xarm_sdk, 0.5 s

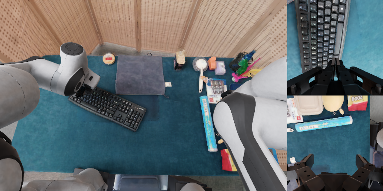R 325 -257 309, -3 2 -100, -100 1 3, 85. L 417 357 136, -11 23 -97, -97 19 15, 1. Camera 147 7 872, 37 5 -93, 13 -99 0
right.set_servo_cartesian([324.7, -257.0, 309.3, 178.4, 1.1, -90.6])
right.set_gripper_position(850)
left.set_servo_cartesian([416.8, 357.1, 136.2, 170.9, 11.6, -102.8])
left.set_gripper_position(13)

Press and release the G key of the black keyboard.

left.set_servo_cartesian([423.8, 365.2, 91.4, 169.1, 13.7, -105.3])
left.set_gripper_position(0)
